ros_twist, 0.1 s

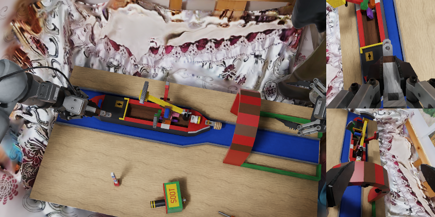R 492 -212 470, 46 74 -50, 87 -25 43, 85. L 531 259 291, 13 -54 -83, -92 23 -30, 14. Camera 106 59 1290, 40 1 -92, 3 -100 0

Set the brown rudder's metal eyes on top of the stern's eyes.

right_twist: {linear: {x: 0.000, y: 0.000, z: 0.000}, angular: {x: 0.00, y: 0.00, z: 0.00}}
right_gripper: {position: 0.086}
left_twist: {linear: {x: 0.065, y: 0.101, z: -0.044}, angular: {x: 0.26, y: 0.06, z: 0.01}}
left_gripper: {position: 0.000}
